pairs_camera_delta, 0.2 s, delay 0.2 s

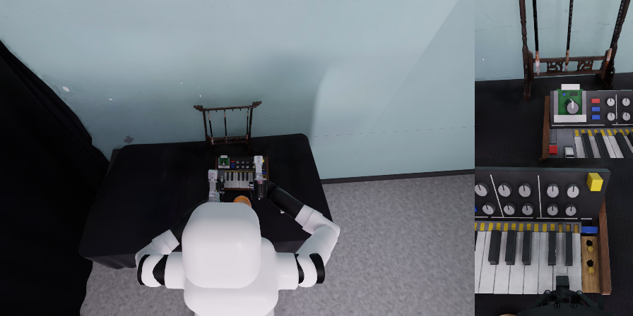R 105 136 1356, 2 0 100, 100 1 -2, 0. L -112 117 1358, 3 -50 86, 100 1 -2, 0. Camera 1257, -1 -57 -82

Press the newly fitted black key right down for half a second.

R: position x=+13 y=-30 z=+23 rotation rx=+0.6 ry=+0.3 rz=+0.2 | L: rotation rx=-0.1 ry=-0.1 rz=-0.1
